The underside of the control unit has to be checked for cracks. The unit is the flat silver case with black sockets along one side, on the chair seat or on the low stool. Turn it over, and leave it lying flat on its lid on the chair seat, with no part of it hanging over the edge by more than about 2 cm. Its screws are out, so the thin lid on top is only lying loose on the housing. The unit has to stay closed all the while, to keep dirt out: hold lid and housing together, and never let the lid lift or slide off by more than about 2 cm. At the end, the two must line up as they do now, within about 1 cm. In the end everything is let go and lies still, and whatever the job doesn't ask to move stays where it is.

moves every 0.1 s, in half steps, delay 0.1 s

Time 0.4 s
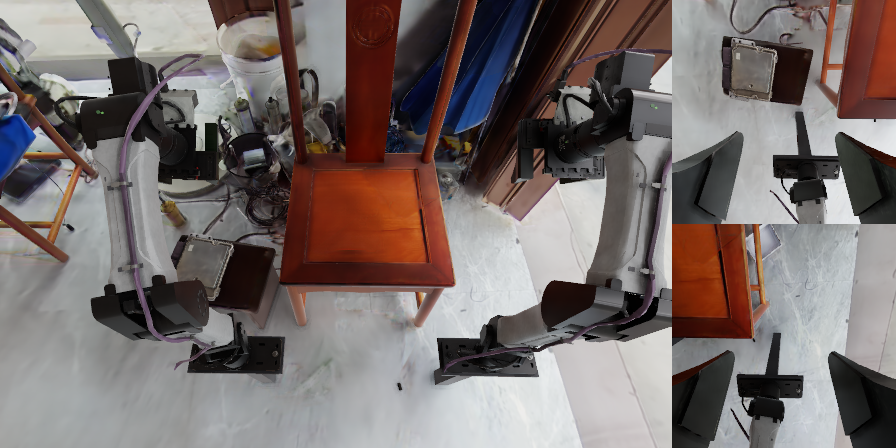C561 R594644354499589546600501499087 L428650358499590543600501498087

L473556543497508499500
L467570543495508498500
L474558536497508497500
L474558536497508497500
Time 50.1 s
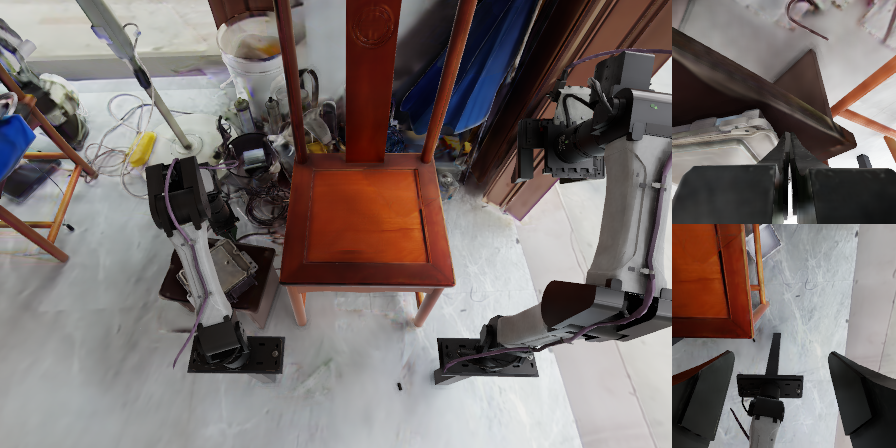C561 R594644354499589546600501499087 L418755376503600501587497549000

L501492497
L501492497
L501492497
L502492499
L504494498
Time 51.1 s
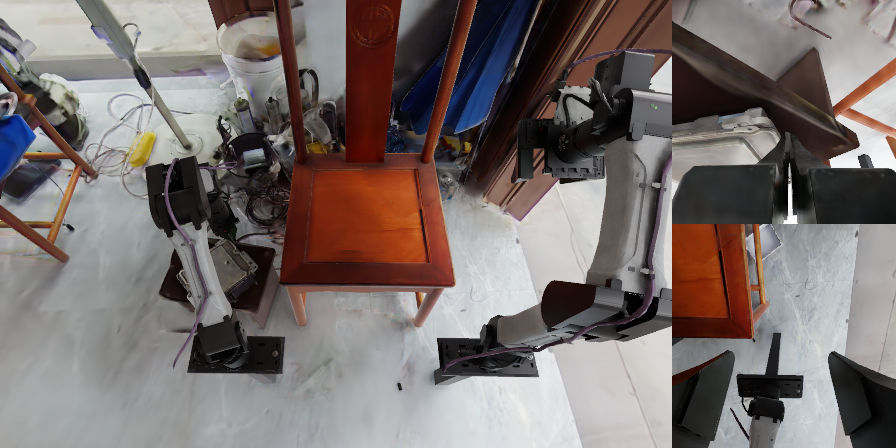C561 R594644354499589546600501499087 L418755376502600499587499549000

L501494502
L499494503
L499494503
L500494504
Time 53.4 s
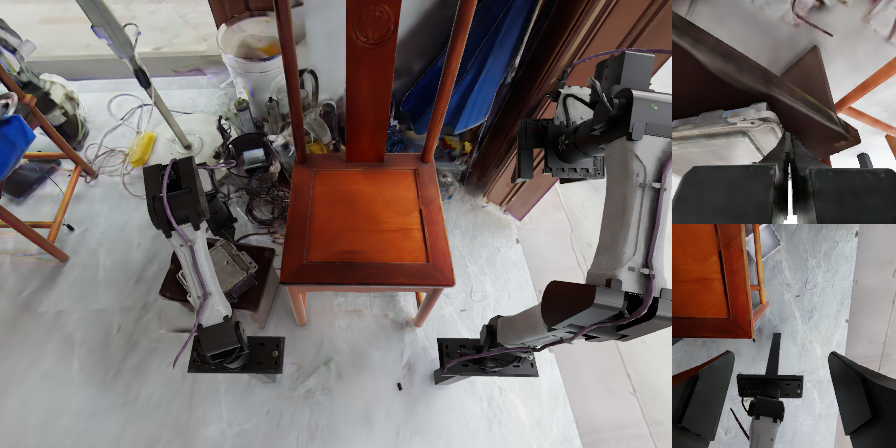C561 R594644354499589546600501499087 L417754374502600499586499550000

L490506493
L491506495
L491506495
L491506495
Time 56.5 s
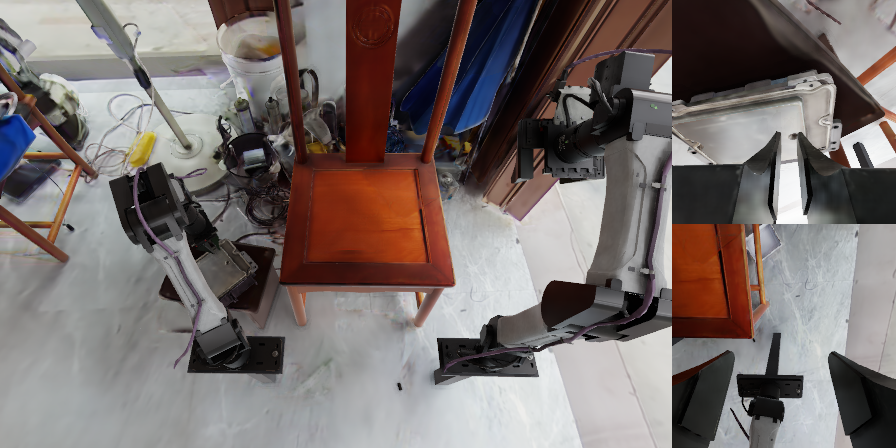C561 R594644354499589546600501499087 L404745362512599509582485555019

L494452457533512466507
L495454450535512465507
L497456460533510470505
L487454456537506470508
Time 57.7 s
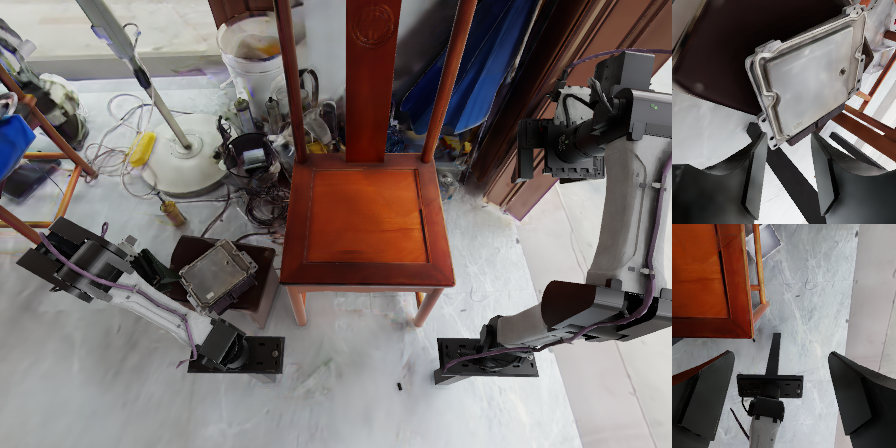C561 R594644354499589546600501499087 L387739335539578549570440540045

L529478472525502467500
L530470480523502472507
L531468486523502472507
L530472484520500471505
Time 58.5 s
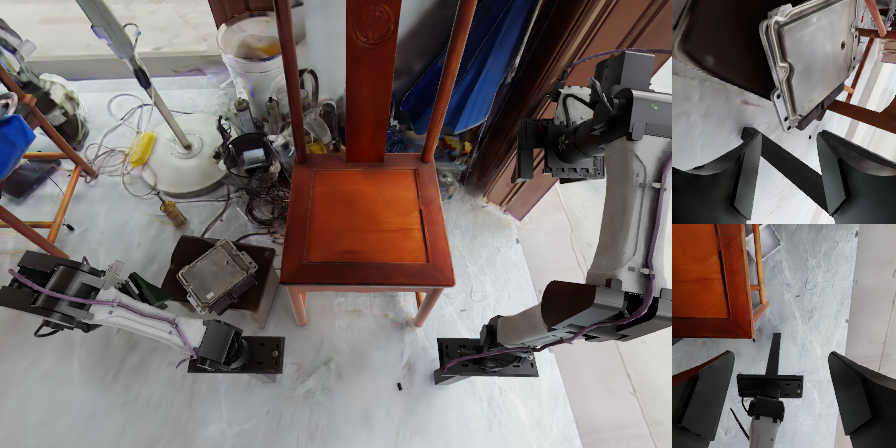C561 R594644354499589546600501499087 L385741325545566560564429530052

L530470493516498471500
L531468495514496472500
L531468501510498474500
L536466506509498476500
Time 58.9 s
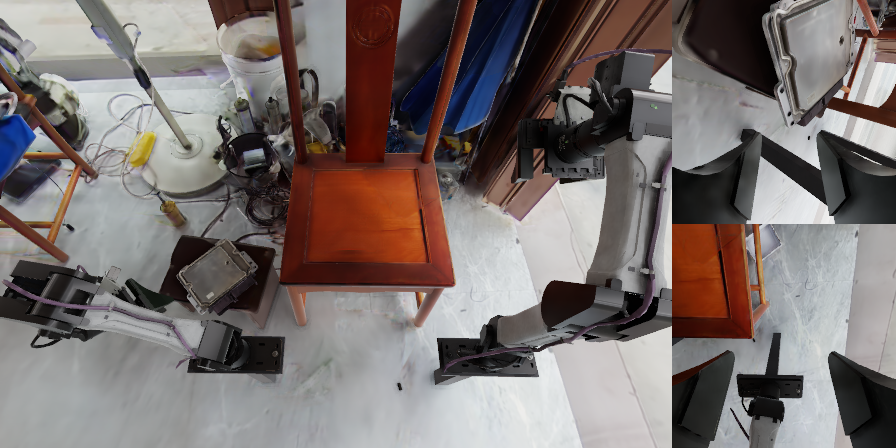C561 R594644354499589546600501499087 L384742322546562563562427527052

L534466511507498477500
L534466511506498475500
L534466511506498475500
L534466511506496475500
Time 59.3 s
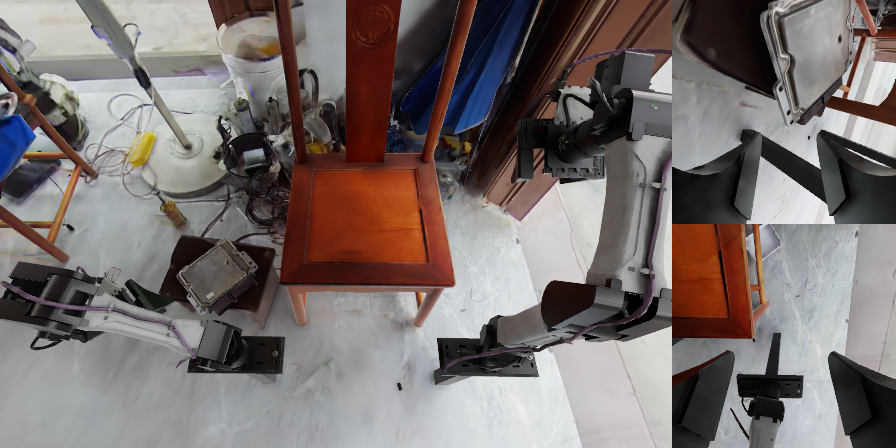C561 R594644354499589546600501499087 L384741323547561564562426526052

L530470508505498478500
L527476506503498481500
L523482503500500485500
L518486501500500489500
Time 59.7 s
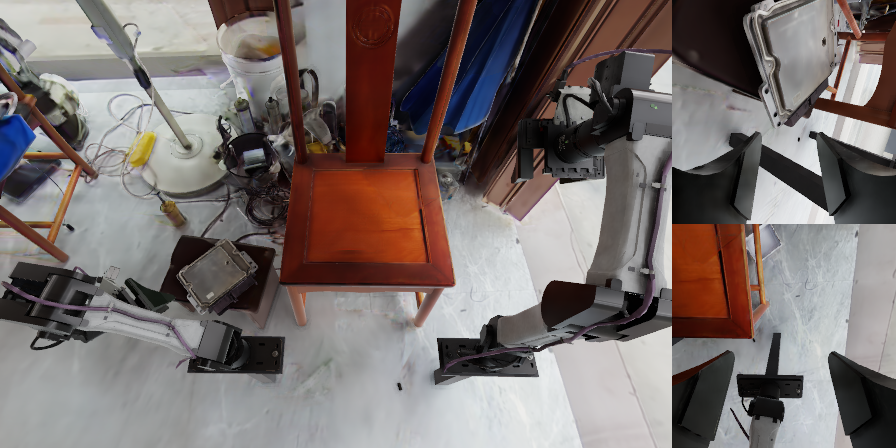C561 R594644354499589546600501499087 L387738324550556566557421525052

L511492500499500492500
L506496499
hold
hold
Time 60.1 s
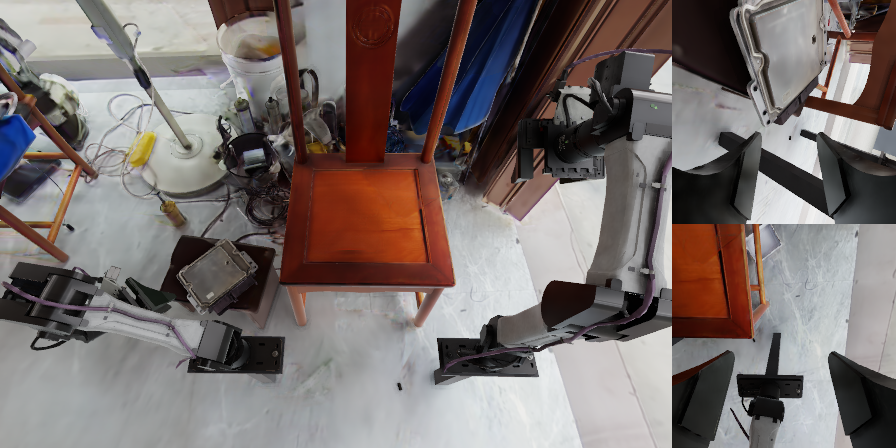C561 R594644354499589546600501499087 L388737324552555566553419525052

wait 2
L498516505497502493500
L497532512493504485500
L497542517492504477500
L502542519490504474500
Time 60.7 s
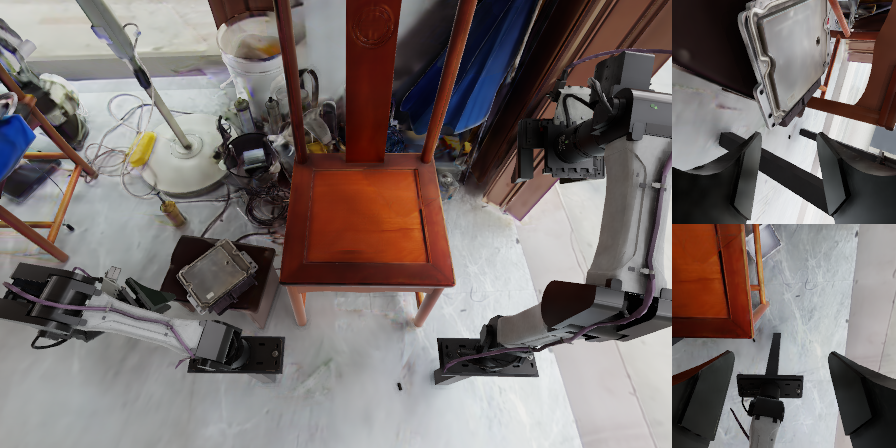C561 R594644354499589546600501499087 L387742325555553564551417525052

L512548521487502466500
L520556524485502461500
L538552531491500465500
L552542538496500471500
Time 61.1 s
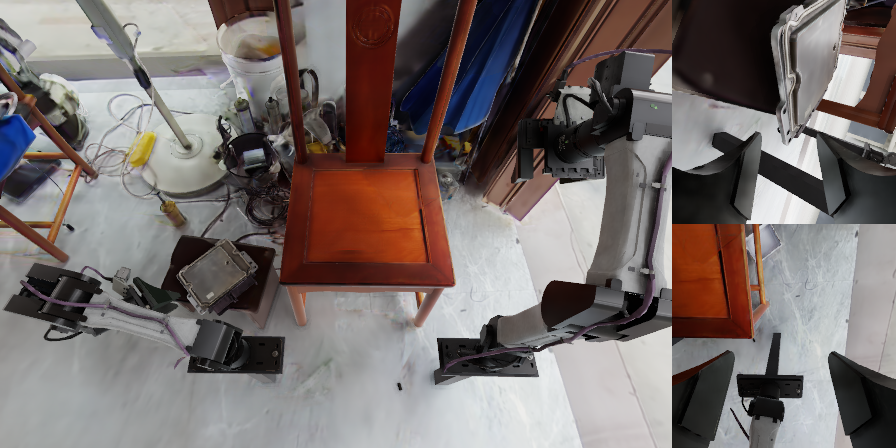C561 R594644354499589546600501499087 L387751329563548561541413527052

L556518543499498478500
L550508548502496486500
L544504544503494492500
L539506537503494497500
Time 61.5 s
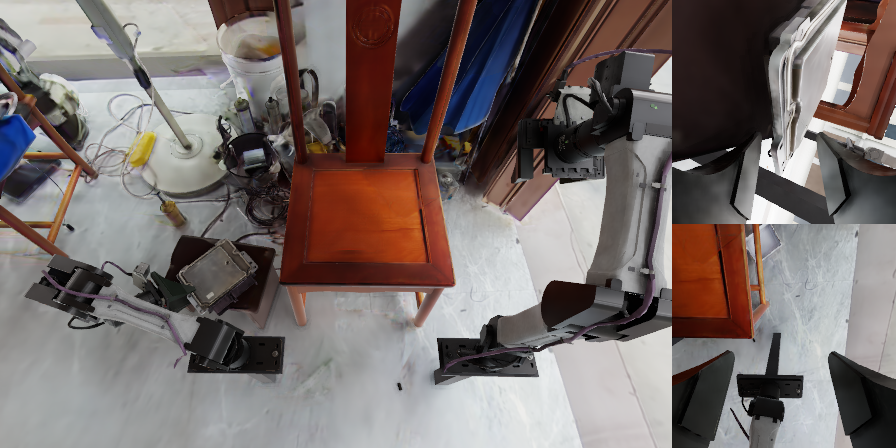C561 R594644354499589546600501499087 L397755336570540559529408527052

L521508528503494501500
L505506522504494505500
L494504516504496505500
L494502511504496505500
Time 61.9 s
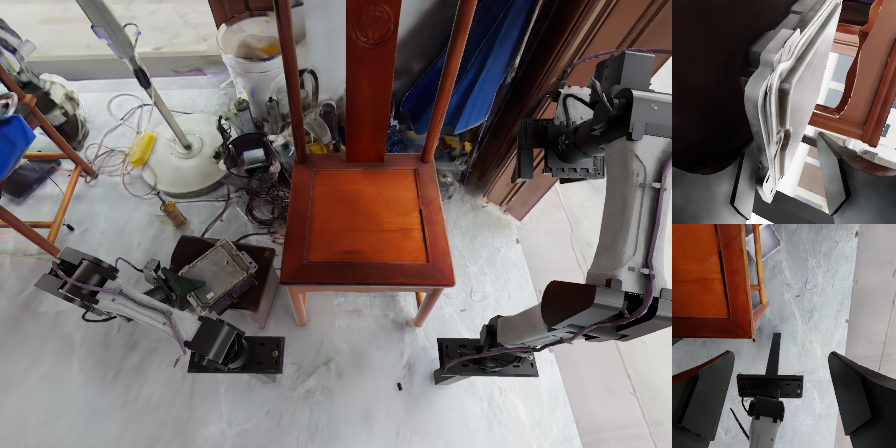C561 R594644354499589546600501499087 L401755338570537561527407526052

L492494506508498499500
L487486501514496492500
L490472502519498485500
L501456497521498478500
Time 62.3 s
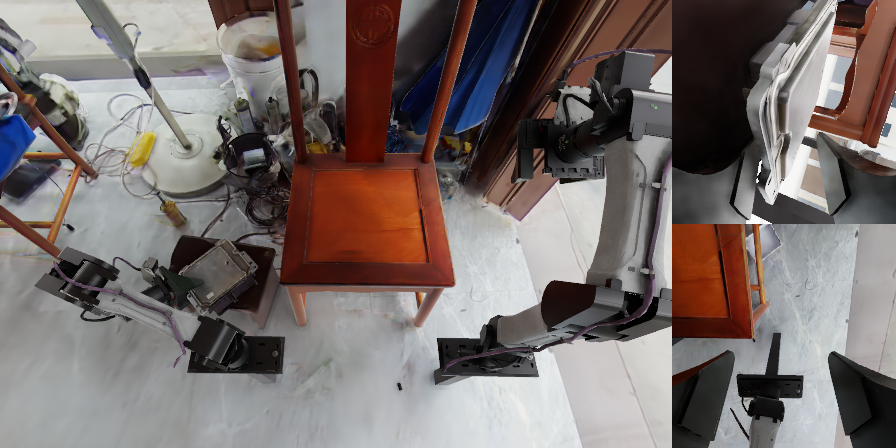C561 R594644354499589546600501499087 L399755340571534562526406522052

L508450494518498477492
L511448495515498476492
L512448497509496476489
L511452500504496479493
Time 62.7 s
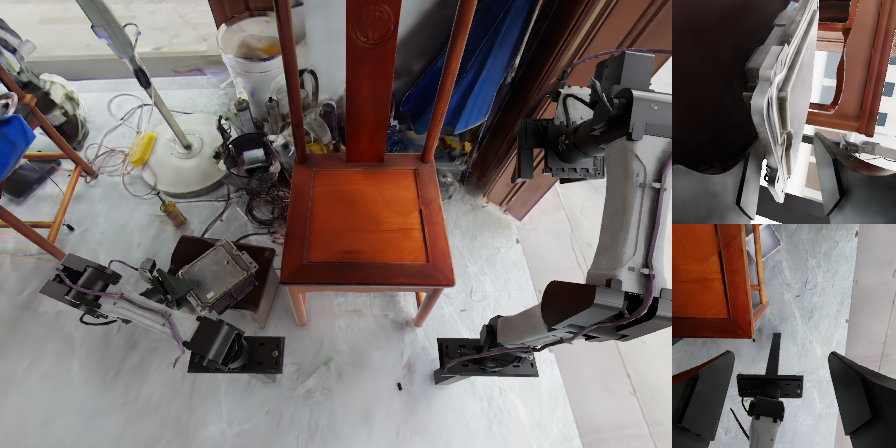C561 R594644354499589546600501499087 L399753339573525564523403512045

L511456500500496480489
L509462500498496481492
L507466501496496482490
L507470501496494482493
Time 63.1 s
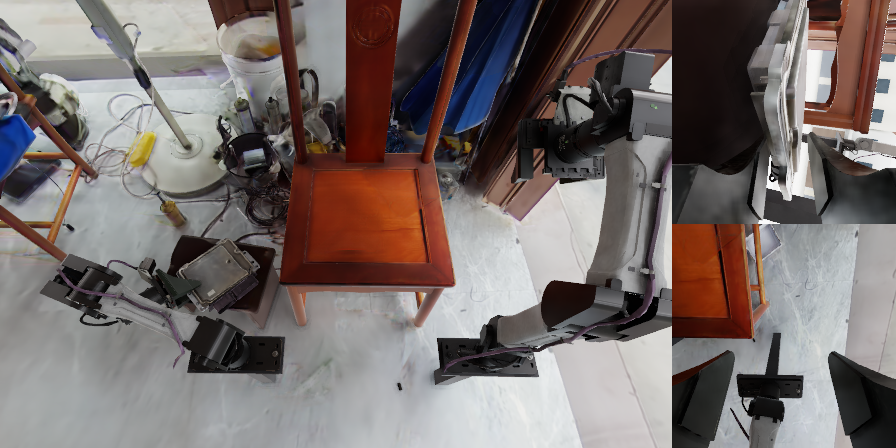C561 R594644354499589546600501499087 L399752339573523564521403510033

L506474499495496485467
L506480499497496488470
L504488498499498494478
L503492497498500496478
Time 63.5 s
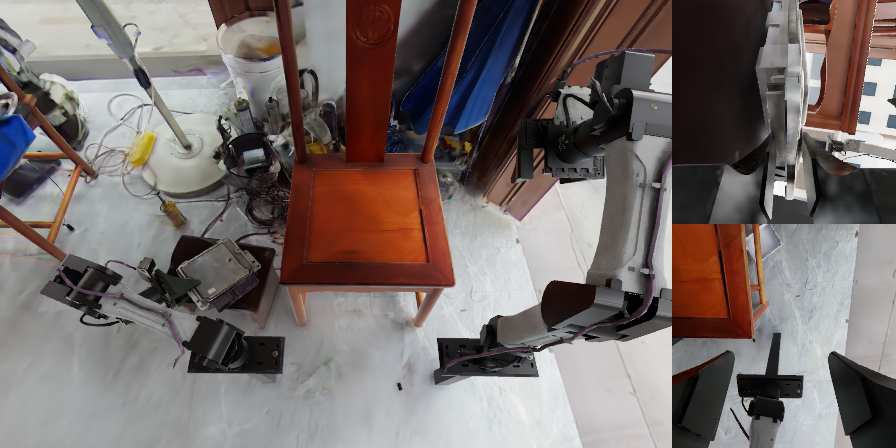C561 R594644354499589546600501499087 L400749340573520565516402512023

L503492497498500496478
L503492497
L503492497
L503492497
L503494497
L501496497
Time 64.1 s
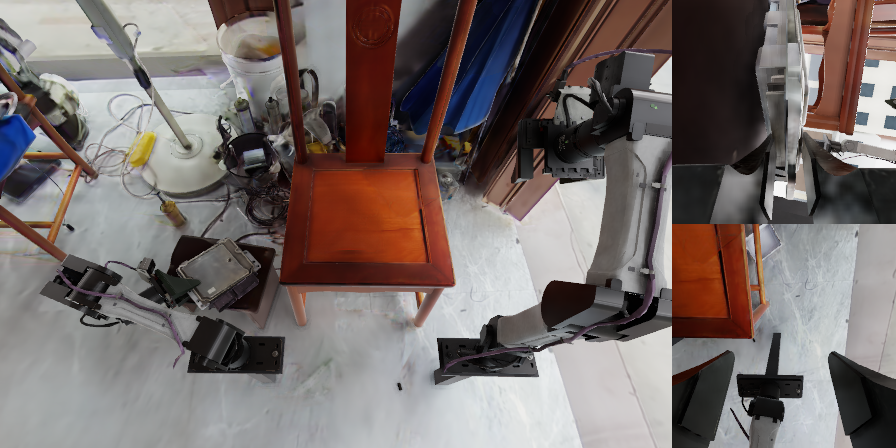C561 R594644354499589546600501499087 L400749340573519566515402512023

L502496499
L502496499
L502496499
L502496499
L502496499
hold
L509468509496512511490
L515440519495524522490
L515418528492532536490
L507400541490534542490
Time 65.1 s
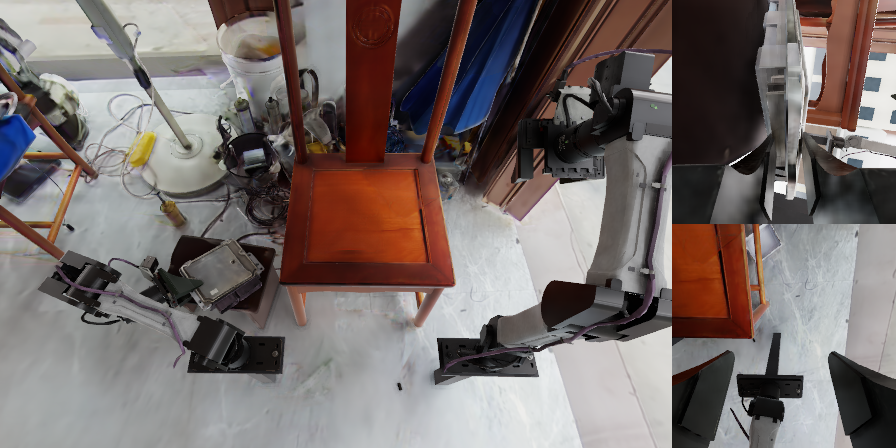C561 R594644354499589546600501499087 L405745339578526557524404511023

L502396548490524542490
L504398549489516538490
L513406544488514536490
L516410545490512535490
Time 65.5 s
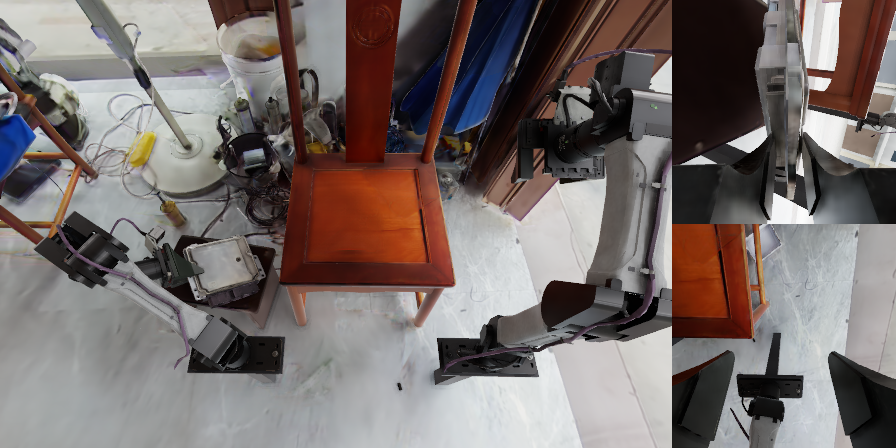C561 R594644354499589546600501499087 L407732343578548539550414507023

L519412548493512538490
L520410550496512539490
L523410551498510540490
L524412553501508541490
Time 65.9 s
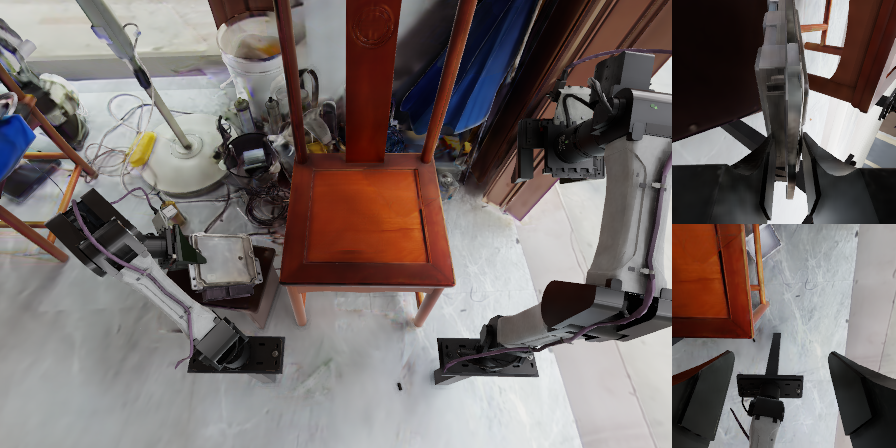C561 R594644354499589546600501499087 L412721347571567523568427503023

L524416553504508544490
L524420553507508545490
L523422556512508547490
L524424557516508550490
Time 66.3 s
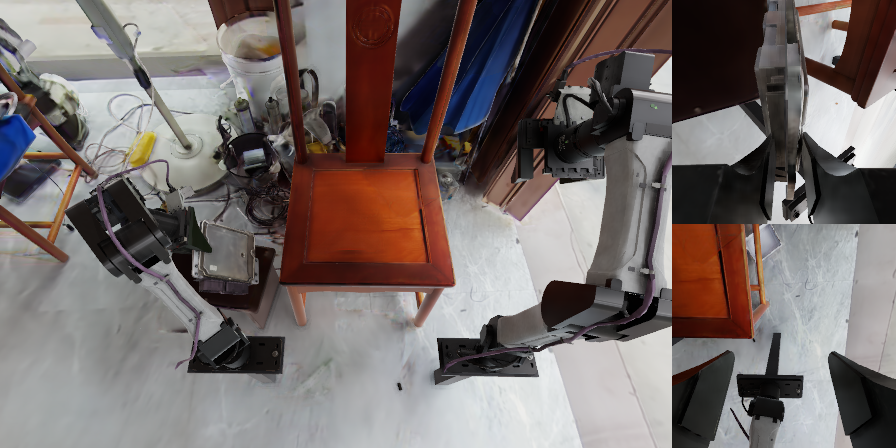C561 R594644354499589546600501499087 L418711349557582511582443496023

L524424559520510550490
L523424562523510551490
L522426565527510551490
L521426565530510552490
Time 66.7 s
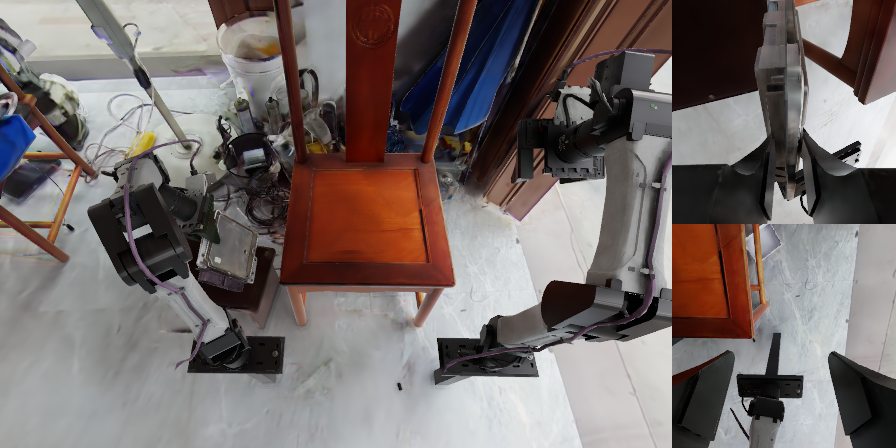C561 R594644354499589546600501499087 L425703352538592504591463484023

L519424566533510555490
L518420571538510555490
L519418572542510556490
L518414575549510555490
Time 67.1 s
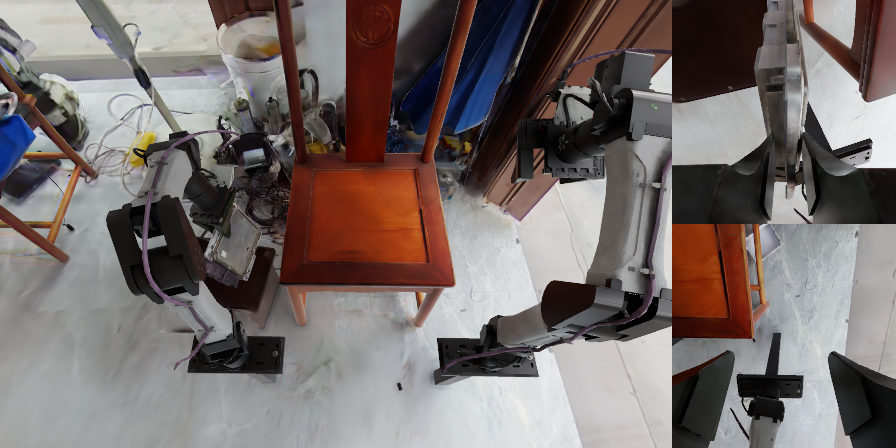C561 R594644354499589546600501499087 L433697353518598501594483470023

L519412581552512553490
L519408586559512553490
L521408591562512551490
L523406595569512550490
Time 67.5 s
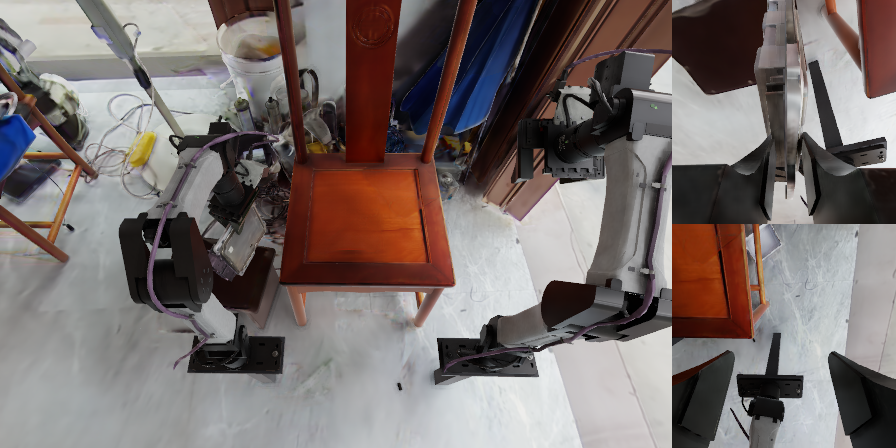C561 R594644354499589546600501499087 L441692353498600505589504455023

L526404598572512549490
L531402602578512546490
L534404605581512545490
L537404608587512542490
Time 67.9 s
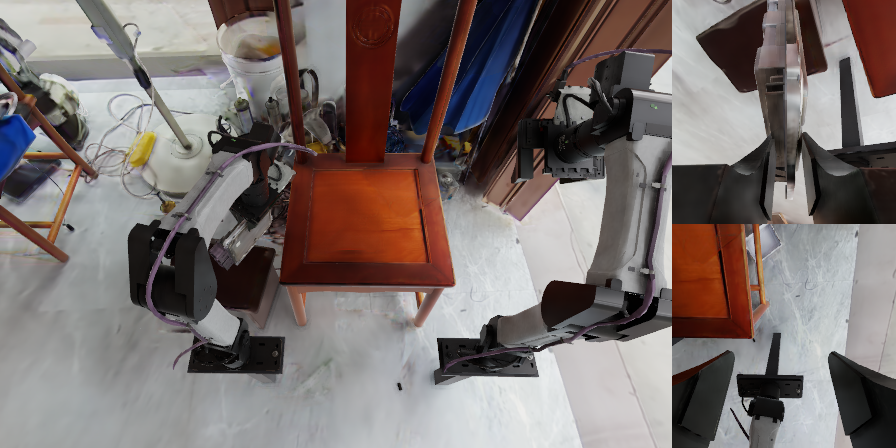C561 R594644354499589546600501499087 L449687353481597515578524442023

L543406610591512538490
L546406609594512534490
L554406610597512531490
L539406607590504519490
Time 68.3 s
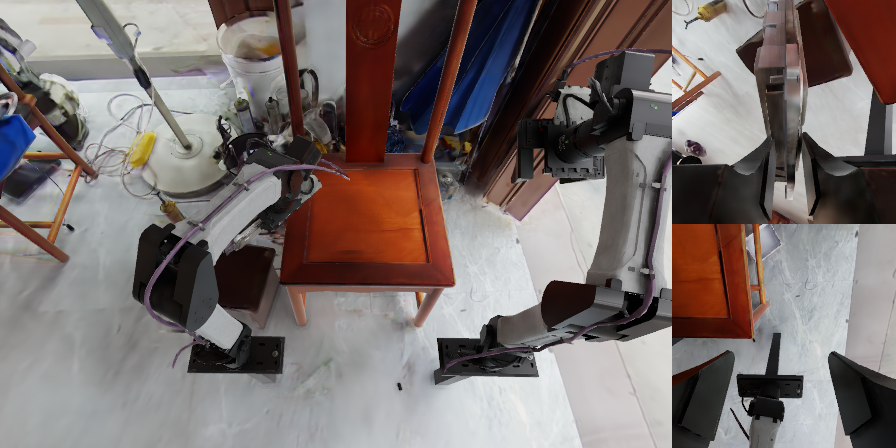C561 R594644354499589546600501499087 L457686354468590531560544433023

L544402607592504516490
L554404605594504515490
L565406602598510518490
L583410597599514515490
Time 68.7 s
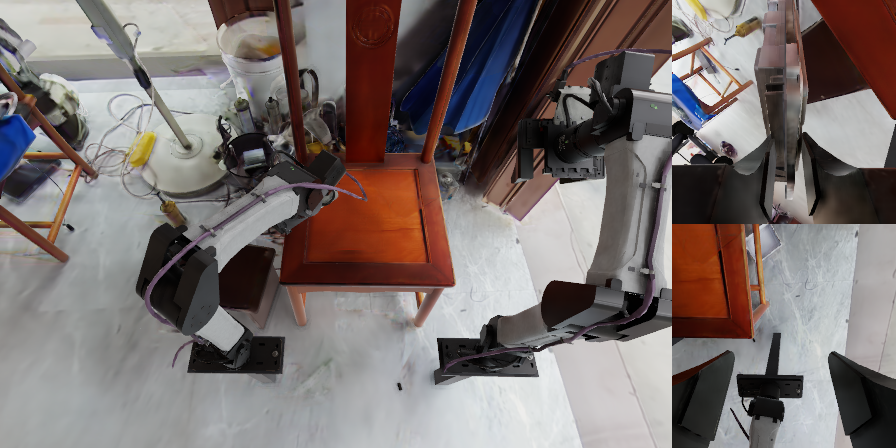C561 R594644354499589546600501499087 L463685356464581546547558433023

L589414596600512512490
L593418594598510513490
L596422591598510513490
L599428585596510509490
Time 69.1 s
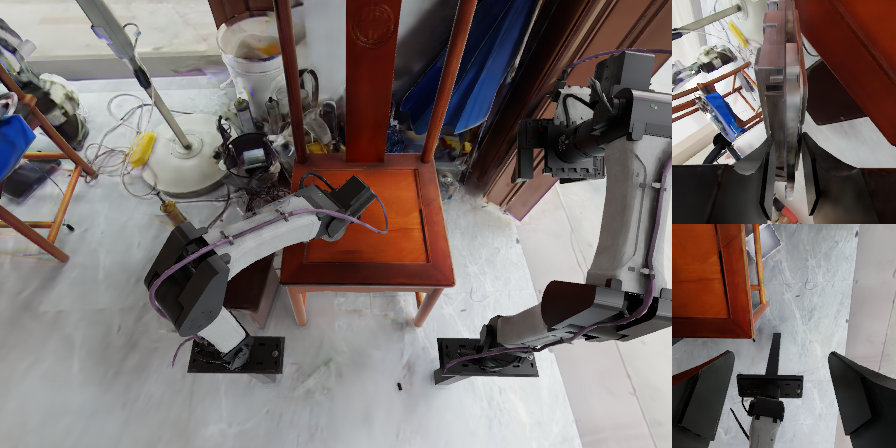C561 R594644354499589546600501499087 L475688358466570563530571437023

L602428575595508506490
L605426569593506502490
L611430562591506497490
L587420557584500491490
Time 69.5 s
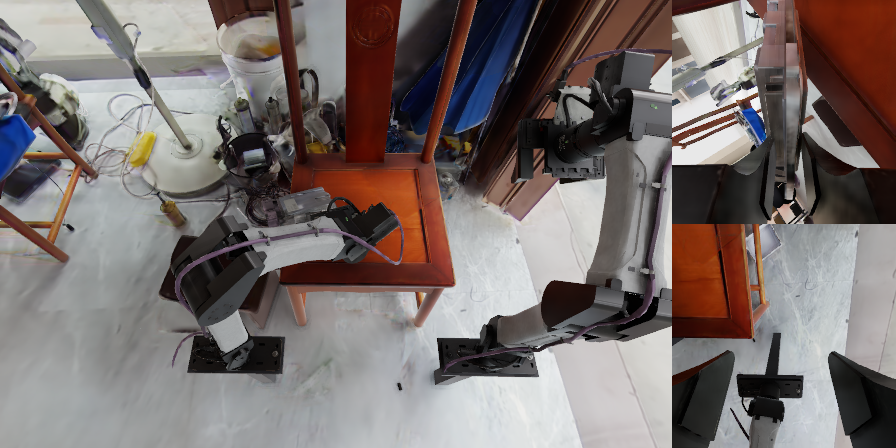C561 R594644354499589546600501499087 L487694360470557577511582444023

L587424548579498486490
L593428542576498484490
L583426538573496483490
L588432531571496482490
